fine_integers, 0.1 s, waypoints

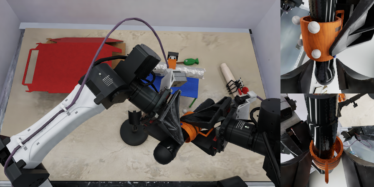R 161 -127 339, 48 74 -47, -46 -24 -85, 60. L 127 -87 354, -51 -79 -33, -7 -34 94, 45. Camera 13 10 862, 41 -3 -91, 0 -100 3
16055,-12672,33866,-18865,8339,-1912,5991,12662,-8663,35361,18869,-4262,-4739,4505

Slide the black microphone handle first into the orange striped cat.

16044,-12676,33848,-18914,8423,-1864,4001,13273,-9305,35252,18824,-4206,-4811,1760
